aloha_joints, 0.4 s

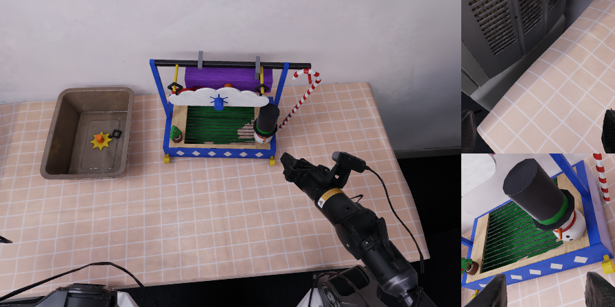R joints 20 48 -29 -4 15 45, 271 -210 229, 82 28 -50, -7 -82 -57, 45. L joints 83 56 -52 -29 60 45, 124 519 272, 48 48 -73, 70 -71 -2, 80. Camera 4 -29 856, 43 -5 -90, -8 -100 2
[1.456, 0.977, -0.913, -0.513, 1.051, 0.791, 0.79, 0.340, 0.831, -0.500, -0.074, 0.254, 0.793, 0.45]

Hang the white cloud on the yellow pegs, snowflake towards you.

[1.456, 0.977, -0.913, -0.513, 1.051, 0.791, 0.80, 0.344, 0.815, -0.516, -0.103, 0.288, 0.820, 0.46]
